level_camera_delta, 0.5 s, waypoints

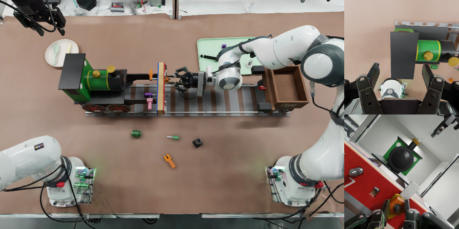R -24 889 523, -100 -3 3, 4 -68 73, 25. L -438 583 536, -1 100 -1, 100 1 4, 70. Camera 1039, -1 94 35, 100 1 0

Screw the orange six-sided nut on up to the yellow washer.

R500499498497498499530 L500500500500500500499
